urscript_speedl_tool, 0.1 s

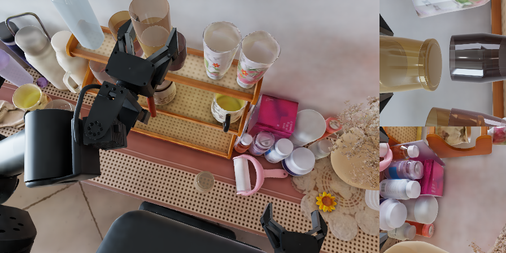R 253 635 11, 15 27 95, 99 0 -15, 104. L -64 368 313, 36 -11 93, -93 -1 36, 68. Camera 814, 0 95 32, 100 0 0

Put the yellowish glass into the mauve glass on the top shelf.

speedl(in_tool([0.000, 0.000, 0.000, 0.00, 0.00, 0.00]), a=5) # right
rq_move(3) # right
speedl(in_tool([0.039, -0.019, 0.128, -0.28, 0.03, 0.06]), a=5) # left
rq_move(135) # left
